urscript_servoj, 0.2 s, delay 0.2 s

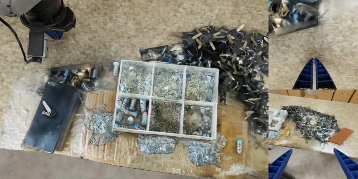R joints 60 -48 -70 -130 57 -59 43, 242 -412 188, 75 31 -59, 40 -91 3, 102. L joints -78 71 -73 -70 -80 -79 58, 449 339 25, -2 -7 -100, -27 96 -6, 5. Camera 146 59 875, 27 5 -96, 34 -94 5
servoj([1.0548, -0.8368, -1.2297, -2.2703, 0.9910, -1.0243, 0.7559]) # right
rq_move(0) # right
servoj([-1.3622, 1.2322, -1.2762, -1.2136, -1.3934, -1.3811, 1.0137]) # left
rq_move(244) # left

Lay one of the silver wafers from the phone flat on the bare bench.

servoj([-1.4456, 1.1327, -1.3685, -1.0177, -1.3999, -1.3867, 1.1471]) # left
rq_move(255) # left
